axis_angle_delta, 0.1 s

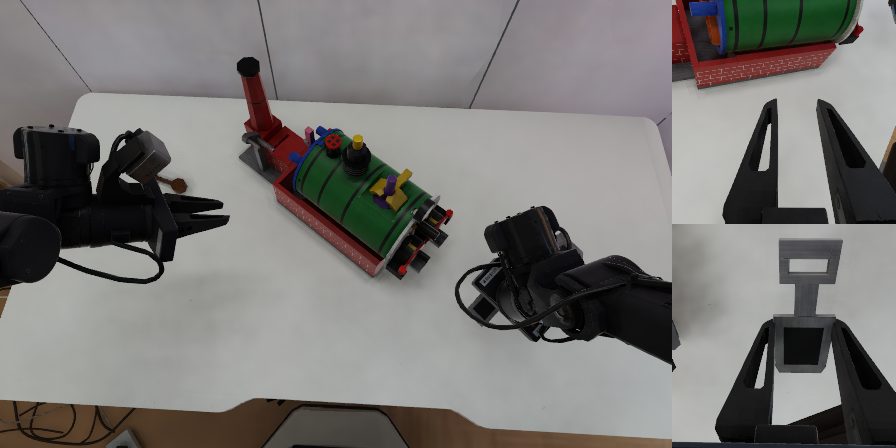R 303 -219 95, 23 1 -97, -66 -73 -16, 35. L 371 175 221, 34 -79 -52, -80 -53 29, 26. Camera 146 11 729, 39 1 -92, 4 -100 0

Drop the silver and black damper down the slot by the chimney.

right position: 0.2 2.9 2.3; rotation: -0.04 -0.49 0.87 10.3; gripper: 0.0
left position: 0.8 -1.1 -0.6; rotation: 0.54 0.77 -0.33 4.5; gripper: 2.5
